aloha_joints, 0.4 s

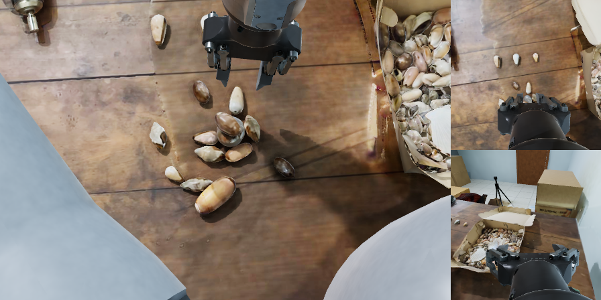R joints -117 70 70 135 24 -29 -31, 298 -340 166, 77 20 -60, 27 -96 2, 103. L joints 142 59 -85 -110 -163 17 -57, 357 92 69, 0 0 -100, -17 -99 0, 32. Camera 13 200 850, 32 -10 -94, -9 -99 7
[2.484, 1.024, -1.475, -1.922, -2.838, 0.297, -0.988, 0.31, -2.048, 1.222, 1.224, 2.350, 0.427, -0.514, -0.535, 1.00]

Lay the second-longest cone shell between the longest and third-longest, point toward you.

[2.582, 1.017, -1.509, -1.882, -2.765, 0.300, -0.997, 0.25, -2.048, 1.222, 1.224, 2.350, 0.427, -0.514, -0.535, 1.00]
